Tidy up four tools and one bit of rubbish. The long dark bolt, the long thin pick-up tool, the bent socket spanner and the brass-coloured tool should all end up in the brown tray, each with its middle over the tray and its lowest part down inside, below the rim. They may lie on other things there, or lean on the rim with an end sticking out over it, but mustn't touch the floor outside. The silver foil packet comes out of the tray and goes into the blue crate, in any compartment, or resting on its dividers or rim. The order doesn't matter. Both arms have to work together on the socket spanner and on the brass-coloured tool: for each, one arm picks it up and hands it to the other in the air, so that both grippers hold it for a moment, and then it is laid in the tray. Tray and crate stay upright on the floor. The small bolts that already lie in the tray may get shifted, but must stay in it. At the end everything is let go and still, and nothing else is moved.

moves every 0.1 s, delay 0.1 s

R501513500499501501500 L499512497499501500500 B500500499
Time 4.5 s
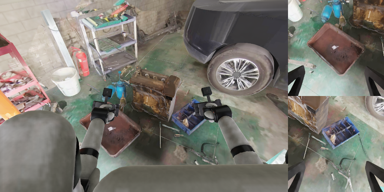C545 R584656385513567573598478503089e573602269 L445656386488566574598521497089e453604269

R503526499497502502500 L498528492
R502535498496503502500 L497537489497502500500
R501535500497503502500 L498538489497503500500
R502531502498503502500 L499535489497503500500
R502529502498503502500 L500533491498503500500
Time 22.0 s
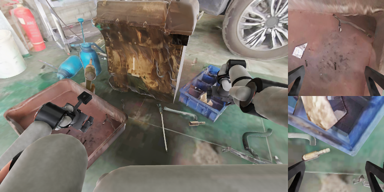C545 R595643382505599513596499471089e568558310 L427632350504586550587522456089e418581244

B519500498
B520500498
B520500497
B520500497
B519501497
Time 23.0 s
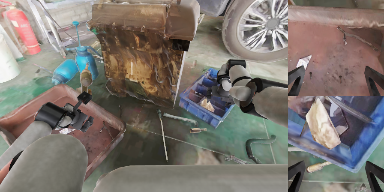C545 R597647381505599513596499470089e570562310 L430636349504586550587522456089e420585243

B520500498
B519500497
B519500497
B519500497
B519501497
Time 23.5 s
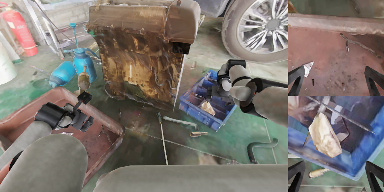C545 R596646380505599513595499470089e568561309 L428635349504586550587522455089e417584243

B520501497
B520501497
B520500498
B519500498
B514500498
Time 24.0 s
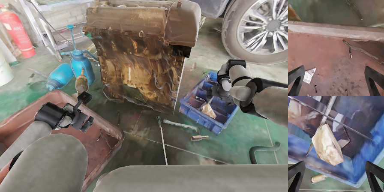C544 R597643382505599513595499470089e569558310 L429631351504586550587522455089e419581245

B509500499
hold
hold
hold
hold
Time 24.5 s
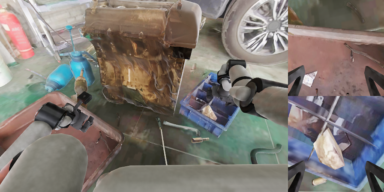C545 R597645380505599513596499471089e571561307 L429634348504586550587522455089e419583242

R505500502501500499500e501502500
R517496507503498496500e505503498
R533489513506496491500e509506496
R549481521510493486500e514509493
R555475526511488482500e519512490
R552472527511483480500e522513488
R543470527509479480500e524515484
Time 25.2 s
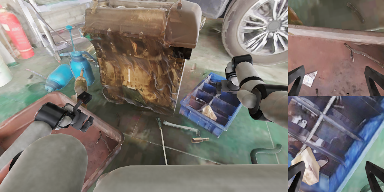C545 R617635390524592530597480486089e577564304 L429634348504586550587522455089e419583242

R528471527507474480500e525514482
R508479524504468480500e527514479
R486491518499463481500e527515476
R469509503493461483500e526513475
R452527488488460486500e526511473
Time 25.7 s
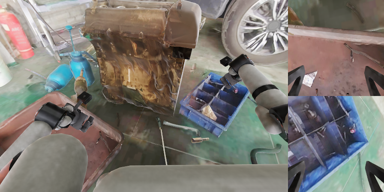C545 R615626402527582551577450539089e589570295 L429634348504586550587522455089e419583242

R442543470484459489500e525509472
R440555451480460491500e524507471
R443560434477463493500e522505472
R448559422476467495500e520502474
R455552417477470496500e518500476
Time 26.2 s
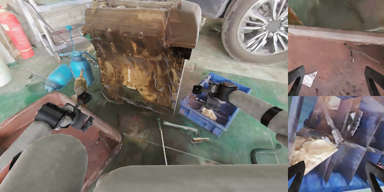C545 R584652376509594532524467591089e600572282 L429634348504586550587522455089e419583242

R464543418479474498500e515499478
R474532428483480499500e513498482
R483522444487486499500e509498487
R490512466492491499500e505500492
R496504487497496500500e502500497
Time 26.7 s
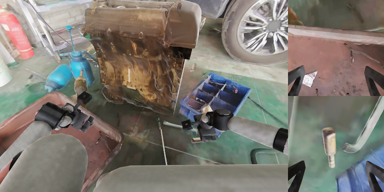C545 R571667343504600506493495600089e605572274 L429634348504586550587522455089e420583242

R499500498
hold
R498501499
R498501499
R498501499
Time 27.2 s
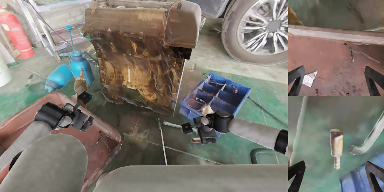C545 R571667343505600506492495600089e606572273 L429634348504586550587522455089e420583242

hold
hold
hold
hold
R499509501500499500486
R499517502501499500486
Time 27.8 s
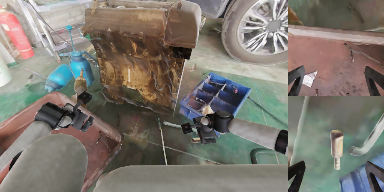C545 R570667343504600506491495599082e605573273 L429634348504586550587522455089e420583242

R501525504501499501471
R500530504501499501478
R500527504501500501490
R498521505
R499518505
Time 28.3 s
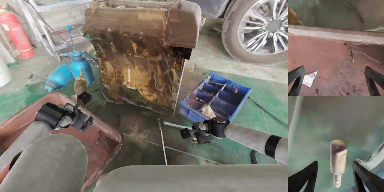C545 R570679343502600506488494599052e601578274 L429634348504586550587522455089e419583242

R501518505 Le496496501
R501512503501501500460 Le496496502
R500505502501501500460
R501501503501501500462 L498501500
R501501503501501499483
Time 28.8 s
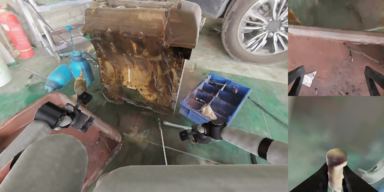C545 R570684344502600506488494599016e598581275 L429634347504587550587521455089e419582242

R501501503501501499485
R501501503501501500485
R501501502501501500485
R500494502 L507503499500502497500
R497486502500501500490 L514504497501504494500
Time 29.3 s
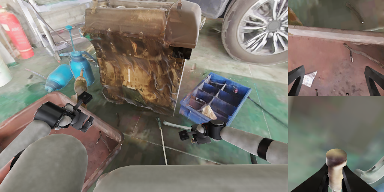C545 R570683344503600507489493599016e599580274 L430634348505586551587521455089e419582241

R487479498497503507490 L522506494501507490500
R482474497495506513490 L528508492501509487500
R480474495494507516490 L531508492501509486493
R482474496494507516490 L530508492501509486493
R479476494493506516490 L530508492501509486493
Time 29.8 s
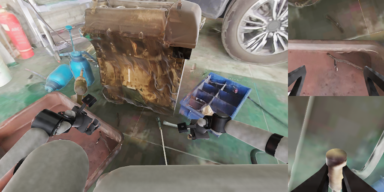C545 R561670344482598502500498600016e603577273 L443636346530581551581506442082e420583237

R476477494494505517490 L528508492501508487500
R474478493494505518490 L529508492501508486495
R474478494494505518490 L530508492501509486500e501502497
R473477495494504518490 L530509491500509486495e500501498
R472477495495504518490 L529508491500509486500
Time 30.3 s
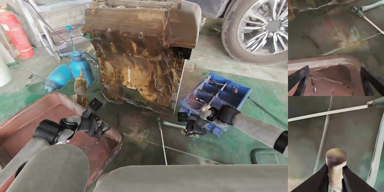C545 R548659343453588496510510599016e605577270 L457639343555569547571490430074e421585235

R472476495495504519490 L528506492500508486500
R473476494495505519490 L528504494500508486500
R473476494495505518490 L528501495499508486494
R472476495495504518490 L527496497499508486494
R473476496495505518490 L527490498500508486494
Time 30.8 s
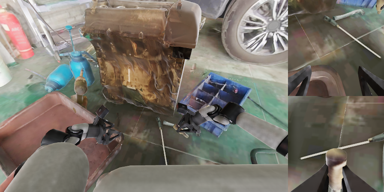C545 R535647341428569495515523596016e605580267 L470642338576554536556473421067e423587236

R472474497495505519490 L528488496500507485500
R469473497495505520490 L527487496500507485500
R470474498496505519490 L528488495499508485500
R471474497496505519490 L527487496499508486494
R471472497496505519490 L527486496500507486494
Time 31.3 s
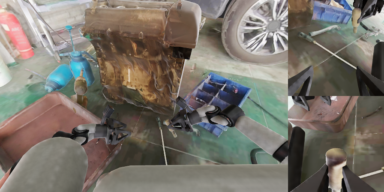C545 R521634339408540498515538591016e603586263 L485636335592531523535459416059e426591239

R474474498496505518490 L525487497500506486494
R477477499497504515490 L522490497499506488500
R482482500498504512490 L517491498500505491500
R489487500500502508490 L510492501501503495500
R491489500500502507490 L509494500500502495500
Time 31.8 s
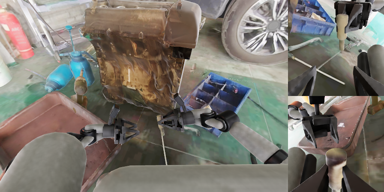C545 R513627338403523502513546588016e599590260 L493633333597518516523454414055e429593241

R490487501499502507490 L510494499500503494500
R489486500499502508490 L511495498500503494500
R491489500500501507490 L508495499500502496500
R493491500500501506490 L507495500500502496500
R493490500500501506490 L508495499500503496500
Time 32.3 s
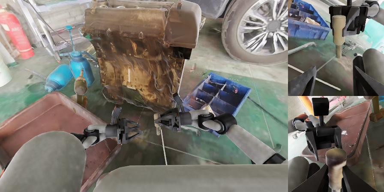C545 R509624338401514505511549587016e597593258 L496631332599511513517452414055e431595242

R493490501500501505490 L509495499500503496500
R493490501500502505490 L507495500501502496500
R495491501500501504490 L504496500501501497500
R497494500 L503498500
R499496500 L503499500
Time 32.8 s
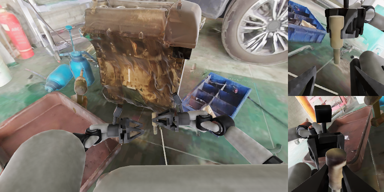C545 R507622338401510506511550586016e596594257 L498630332599508511513452413055e432595243

R499496500 L503499500
R498496500 L502499500
R499496500
R499496500
R499497501
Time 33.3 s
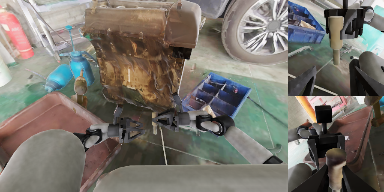C545 R507621338401509506510550586016e596594257 L499630332599507510512452413055e432595243

hold
hold
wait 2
L511501500500500500495
L520502501500500500495
L522503502
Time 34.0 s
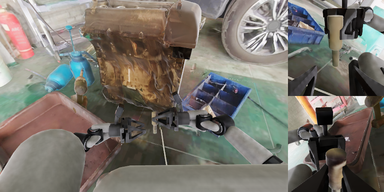C545 R507621338401509506510550586016e596594257 L503630332599505509511451413050e433596244

L511502503
L508502503
L509503502
L511503501
L508503501
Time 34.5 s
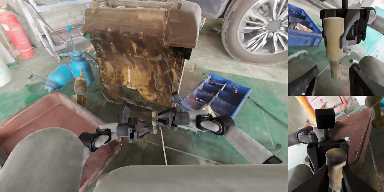C545 R507621338401509506510550586016e596594257 L509630333599505510511452413050e436598245

L507503501
L507503501
L508503501
L507503502
L503503501499500501460
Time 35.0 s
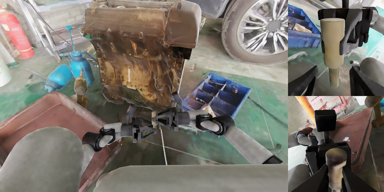C545 R507621338401509506510550586016e596594257 L512630333599505509511452413050e437599245

L500503501499499502460
L499503501499499502466
R500502500 L499503500500500501485
R500502500 L500503499500500501485
L499503500500500501485
